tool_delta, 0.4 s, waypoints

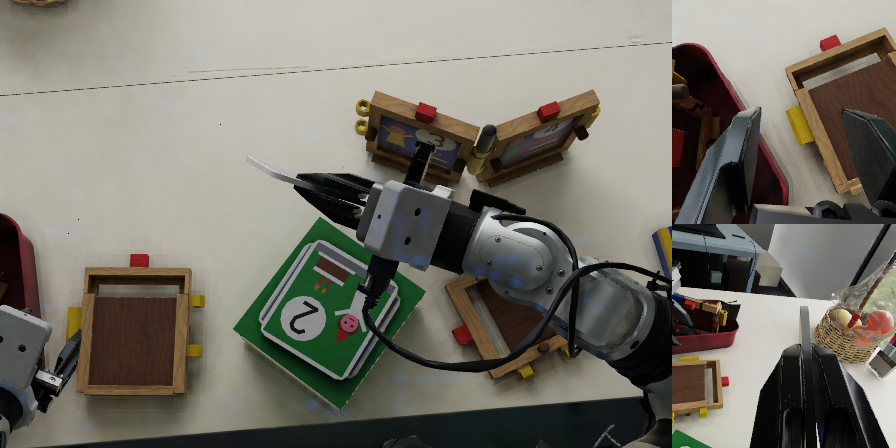R -20 641 216, -91 13 38, 32 -35 88, 4. L -272 843 142, 18 65 74, 92 16 -36, 48. Camera 946, 0 96 28, 100 0 0

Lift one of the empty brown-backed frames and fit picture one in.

R500500500500500500496 L500495508484485530501
